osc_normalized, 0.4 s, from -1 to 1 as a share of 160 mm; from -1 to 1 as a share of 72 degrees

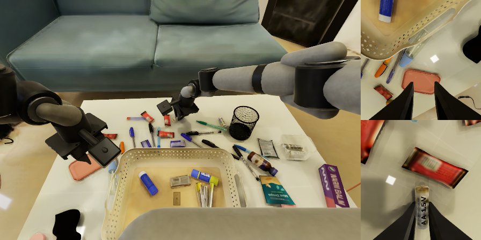R 573 63 16, 9 26 -96, 83 52 22, 15. L 298 270 157, -2 0 -100, -82 57 1, 24. Base. Camera 65 61 529, 69 -1 -72, 0 -100 1

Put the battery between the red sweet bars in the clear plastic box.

[-0.009, 0.003, 0.000, -0.003, 0.003, 0.001, 0.75, 0.000, 0.000, 0.000, 0.000, 0.000, 0.000, 0.46, 0.000, 0.000, 0.000]
